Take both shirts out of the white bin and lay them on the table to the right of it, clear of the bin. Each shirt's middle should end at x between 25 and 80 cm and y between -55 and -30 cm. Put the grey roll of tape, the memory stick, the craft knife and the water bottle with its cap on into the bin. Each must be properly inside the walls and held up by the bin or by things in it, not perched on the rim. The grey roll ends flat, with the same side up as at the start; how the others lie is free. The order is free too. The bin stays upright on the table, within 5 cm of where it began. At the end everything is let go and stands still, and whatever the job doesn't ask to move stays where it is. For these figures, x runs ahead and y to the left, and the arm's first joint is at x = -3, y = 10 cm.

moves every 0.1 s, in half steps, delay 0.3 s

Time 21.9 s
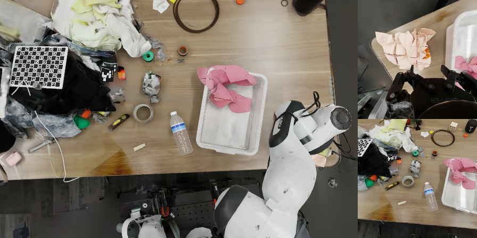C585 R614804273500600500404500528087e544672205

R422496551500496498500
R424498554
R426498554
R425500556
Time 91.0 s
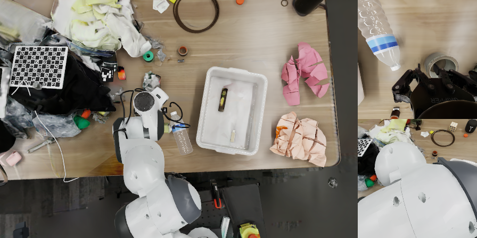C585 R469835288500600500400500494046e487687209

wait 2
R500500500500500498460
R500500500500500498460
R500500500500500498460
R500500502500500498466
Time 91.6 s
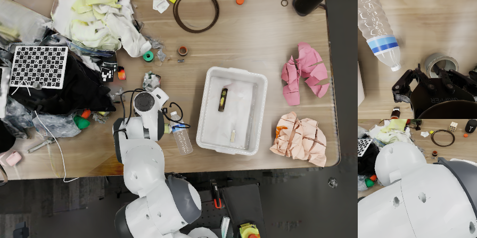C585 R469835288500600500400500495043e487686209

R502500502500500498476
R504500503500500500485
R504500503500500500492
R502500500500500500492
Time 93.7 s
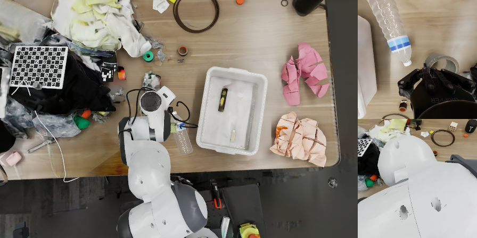C585 R479826288501600502400501495008e491679205

R576426460
R571438464
R572448468498496502492
R577454471
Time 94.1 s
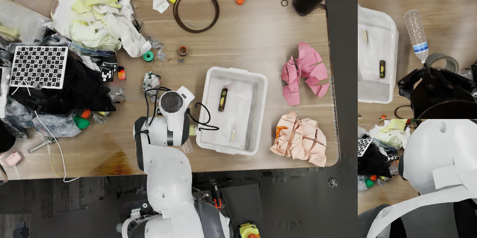C585 R497811284501600501400501495008e502667198

R581462472
R585466473500496502492
R585474473
R587478475
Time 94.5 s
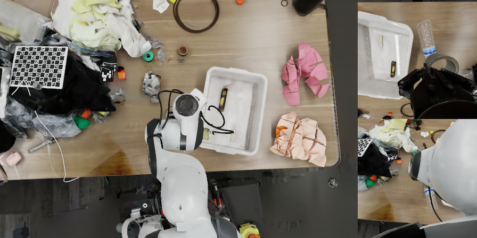C585 R508805280501600501400501494008e508662193

R586482477
R586486479500496502492
R588490481
R587490483
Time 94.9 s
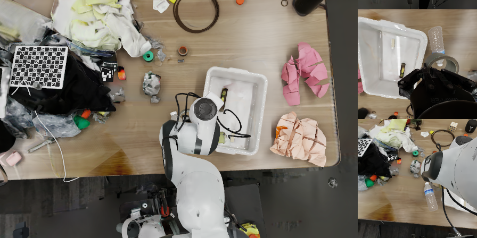C585 R522803276501600500400501493008e514659191

R587496483502494500492
R587498485
R584512487
R582524490
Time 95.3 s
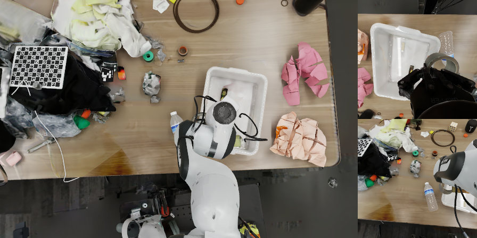C585 R535803273501600499400501493008e518658190

R566546495
R551566500
R529588508
R514602513502498500492
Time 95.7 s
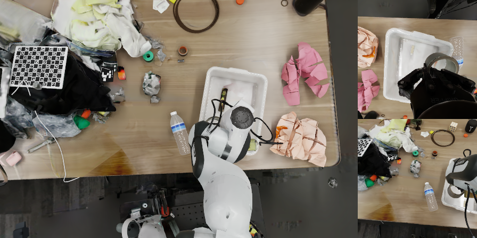C585 R547804269501600499400501491008e521658191

R507604518
R504594521
R507580526
R507556528
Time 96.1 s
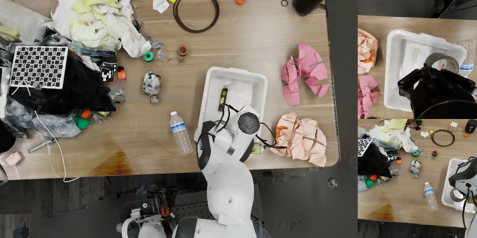C585 R551816267500600499400500490008e523663198

R507546528
R505538527
R503536527
R503534525
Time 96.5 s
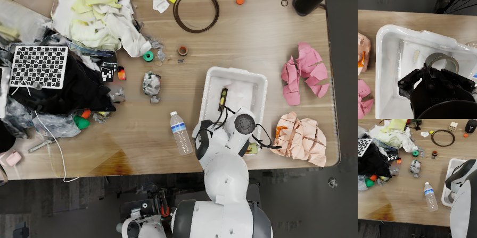C585 R551825267500600498401500489008e523669205

R503534523
R503534523
R504532521
R504532521
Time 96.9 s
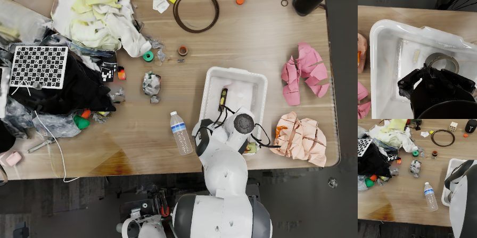C585 R551828267500600498401500489008e523671207

R504526521
R504520521
R504514521
R502512521
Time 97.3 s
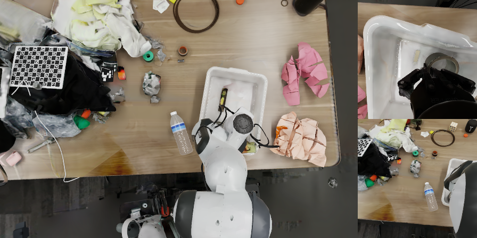C585 R552831267500600498401500489008e524673210

R502510519
R501508513
R501506506
hold
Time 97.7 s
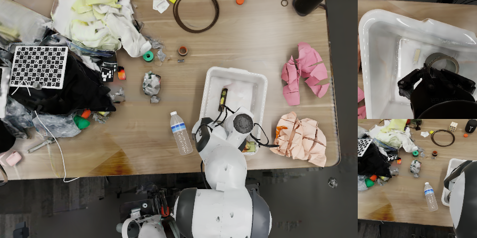C585 R552832269500600500401500490008e524674211

hold
hold
R498496498
R500496498
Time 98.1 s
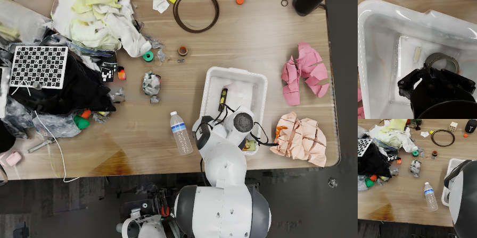C585 R552834270500600500401500490008e524676212

R498496498
R498496498
R498496498
R498496498
R498496498
R498496498
R498496498
R498496498
R498496498
R498496498
R499498496
R499498496
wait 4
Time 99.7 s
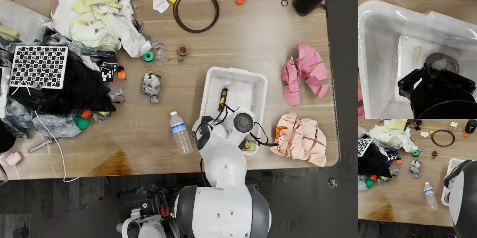C585 R552833270500600500401500490008e524675212

hold
R500500500500498500540
R500500500500498500540
R500498500500498500540
R500498500500498500540
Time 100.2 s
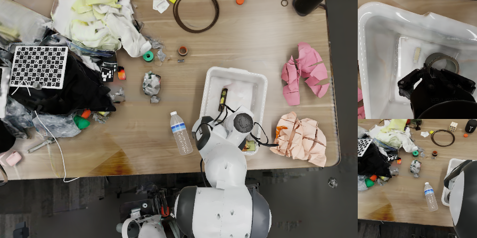C585 R552833270500600500401500490010e524675211

R498464500500498500540
R496430499498500500540
R466396495492496498540
R435376491484494497533
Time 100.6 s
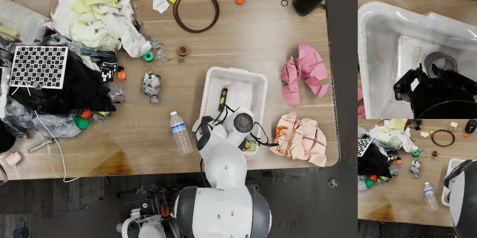C585 R552832270500600501401500489046e523673210

R413386488482492496524
R405406487482494496515
R409436483480494496506
R420458483481496494500
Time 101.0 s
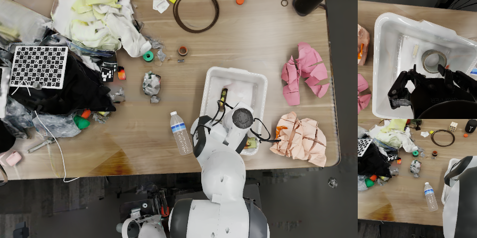C585 R548820271501600498401500485077e520668204

R425474487481496492500
R426482495482496490500
R422490500482496490500
R420494504482496490500
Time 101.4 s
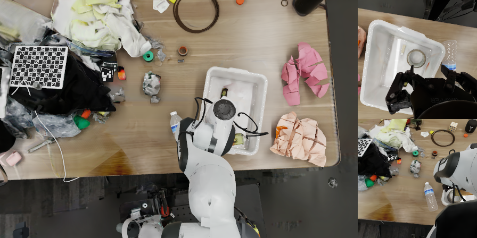C585 R530809269501599489402499479087e515661195

R419504506480494490500
R421514508480494488500
R451518512484496489500
R458532514486496487500
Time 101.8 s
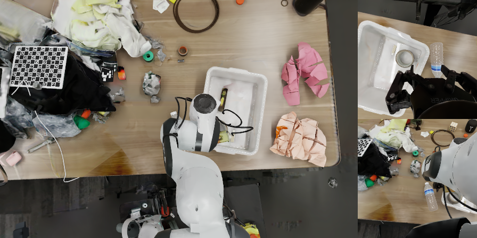C585 R516807267502598481403497475087e511661194

R467538514486498487500
R469540512486498487500
R479534514488500487500
R485534515490500490500
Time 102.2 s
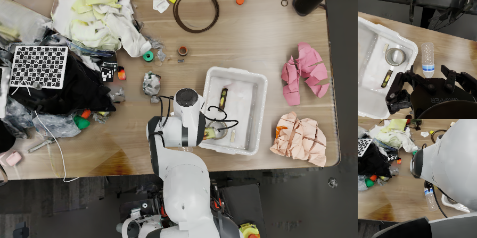C585 R506808267505597476404497471087e507664196

R491534514492500490500
R493534513492500490500
R493534513491502492500
R493532513491502492500
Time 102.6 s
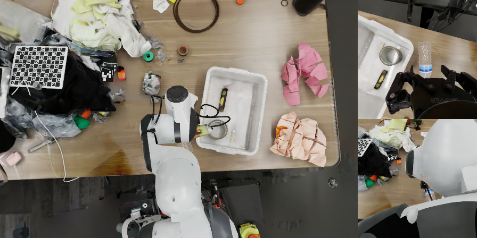C585 R502812267507596472405498469087e503667199

R493530513493502493500
R491530513493502493500
R492528511493504493500
R494524509495504495500
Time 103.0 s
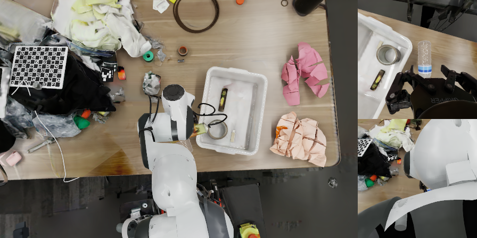C585 R501815267509595470406498467087e502669201

R498518510495504495500
R500514510495506495500
R500512510497506495500
R500512510497506495500
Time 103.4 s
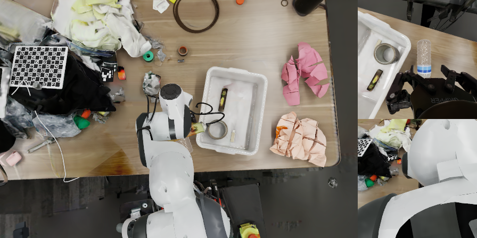C585 R500817267510595469406499466087e501671202

R500512510497506495500
R500512508497504495500
R501510506
R501506504
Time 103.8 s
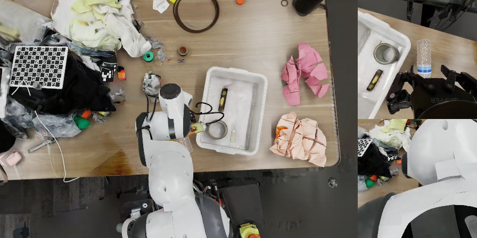C585 R500818267510594469406499467087e500672203

hold
hold
R502494498
R502494498
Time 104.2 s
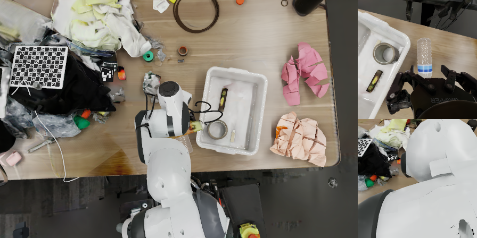C585 R500819268511594467405500468087e499674205

R502496498
R500496498
R500496498
R500496498
R500494498
R500494498
R500496498
R501496496
R501498496
R501500494
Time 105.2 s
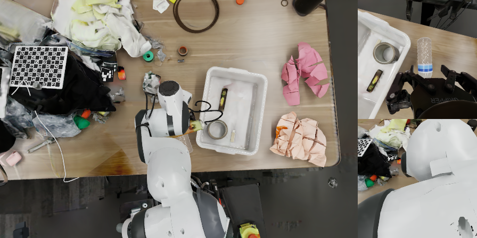C585 R500819269511594468405500468087e499674205

R501500494
R501500496
R500500498
hold
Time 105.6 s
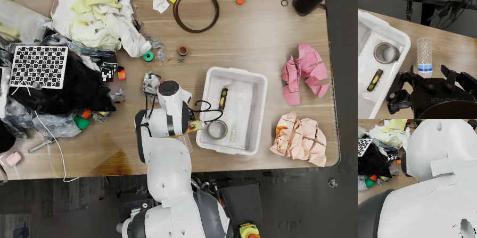C585 R500819269511594468405500468087e499674205

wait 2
R500522500
R498544498
R498562500
R499572504
R500572508
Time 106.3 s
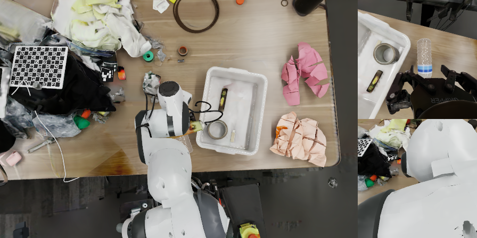C585 R500819267511594467405500468087e499674205

R500558512
R497550516
R494542519
R492540521
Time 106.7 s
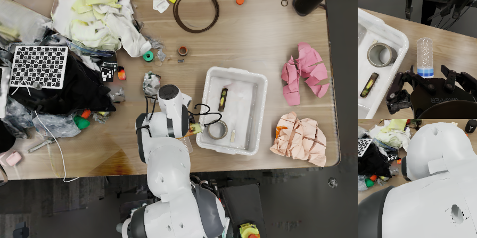C585 R500826265512593467406501467087e499677207

R492540521
R492542519
R494544519
R494542519
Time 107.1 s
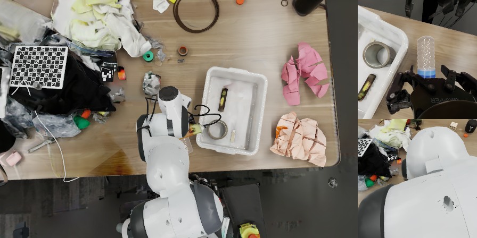C585 R500829265513593467406501467087e498679209

R494536519
R492530519
R492526519
R492522519
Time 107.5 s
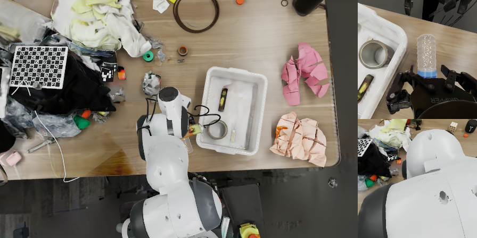C585 R501832265513593467406501467087e498680210

R495520515
R498516510
R501508506
R502502502
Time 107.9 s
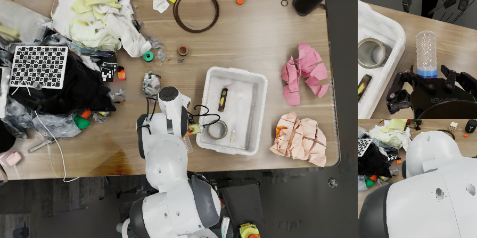C585 R500834267512594467405501469087e497682211

R502496500
R502494500
R502494498
R503494496
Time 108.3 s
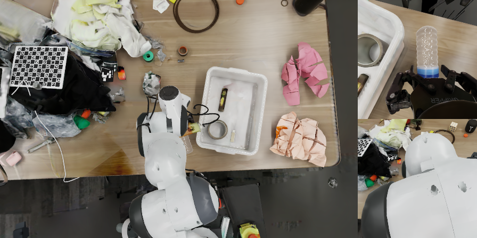C585 R499836268511594468405500468087e496684212

R503494496
R503494496
R501494496
R501494496
R499496496
R499496496
R499496496
R499496494
R499498494
R501498496
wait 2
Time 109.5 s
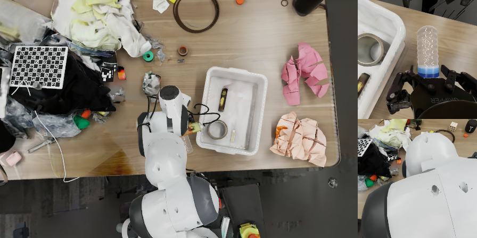C585 R500836268511594468405500468087e497684212

hold
R500500500500498500460
R500500500500498500460
R500500500500498500460
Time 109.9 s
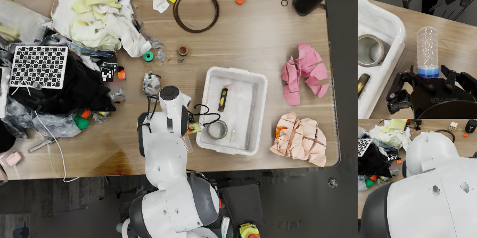C585 R500835268511594468405500468087e497683212

R500500500500500500460
R500500500500500500460
R500500500500500500460
R500500500500500500460
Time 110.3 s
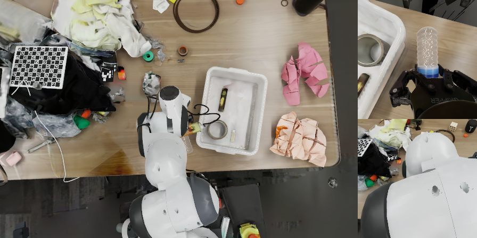C585 R500835268511594468405500468063e497683212

R500500500500500500460
hold
hold
hold
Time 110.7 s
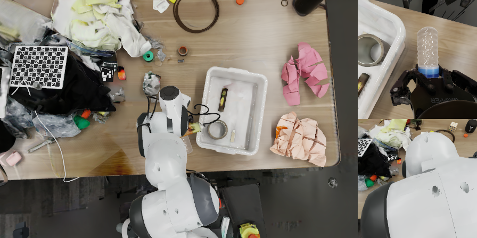C585 R499835268511594468405500468061e497682211

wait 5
R500466500500502500490
R500432500500504500490
R502388498500510500490
R502354498500514498490
R522350504500518498490
R539358510501520496490
R562396517499520496490
R577432524499520496490
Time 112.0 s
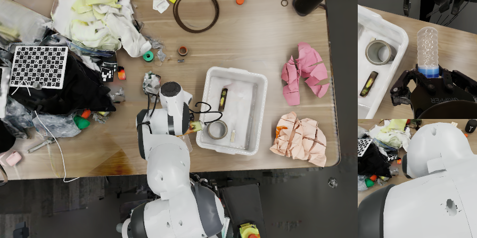C585 R499819269508594467404499472061e500675206

R586468530499518496490
R590488537497516493490
R591498545497514493490
R589502553497512495490
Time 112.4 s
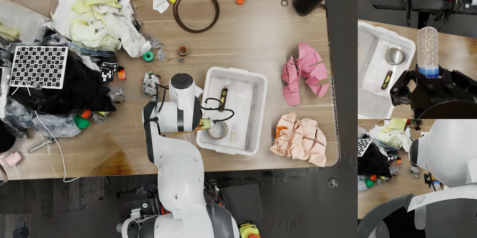C585 R508805272504594467402498481061e506668201

R590506557497510495490
R590510559497508495490
R590512559497508495490
R588514561496510497490
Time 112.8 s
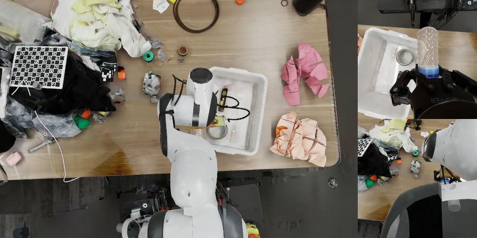C585 R521803276502594467401499489061e510669203

R588514561498510498490
R586514560498510500490
R586514560498510500490
R583514562498510500490
